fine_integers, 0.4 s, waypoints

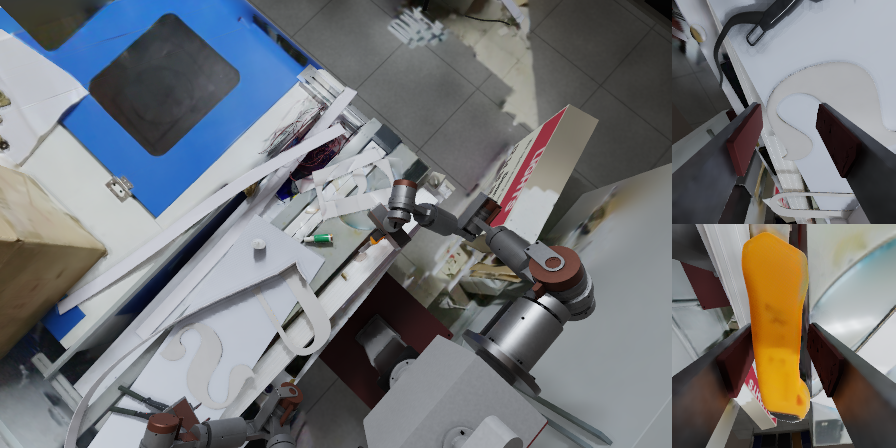R 363 -294 43, 1 1 -100, 99 -13 1, 39. L 385 518 104, 0 0 -100, 98 -22 0, 44. Camera 365 -59 1271, 11 -11 -99, -72 -69 0
36336,-29446,4281,23637,20688,227,3863,38500,51754,10360,24484,19663,-40,4397

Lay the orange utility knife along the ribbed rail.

33048,-30177,-698,23307,21154,128,0,38502,51751,10360,24454,19706,-36,4445
